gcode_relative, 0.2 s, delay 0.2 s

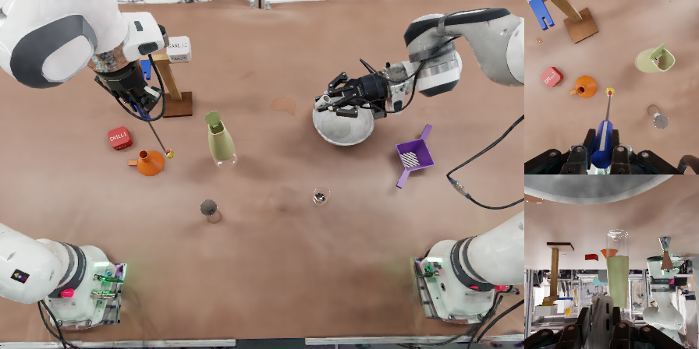R 423 -157 208, -17 95 -25, -98 -18 -2, 26. L 297 262 414, 1 5 -100, -36 -93 -4, 18. Camera -82 9 1055, 33 0 -94, -1 -100 -1

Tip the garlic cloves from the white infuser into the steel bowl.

T1 G91 G1 X6.9 Y-23.2 Z-10.8 A2.8 B0.5 C-1.8 S0.3
T2 G91 G1 X-0.8 Y1.8 Z-25.2 A-0.1 B-0.1 C3.6 S0.3
